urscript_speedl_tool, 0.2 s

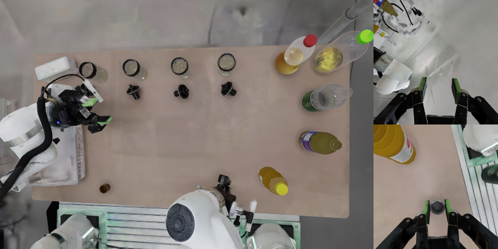R 27 780 -215, 30 95 -8, -20 -2 -98, 29. L -300 561 42, 90 -43 1, -31 -63 71, 49. Camera 852, -14 99 1, 99 14 0

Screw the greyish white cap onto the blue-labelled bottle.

speedl(in_tool([-0.044, -0.046, -0.083, -0.16, -0.20, 0.07]), a=5) # right
rq_move(255) # right
speedl(in_tool([0.000, 0.000, 0.000, 0.00, 0.00, 0.00]), a=5) # left
rq_move(102) # left
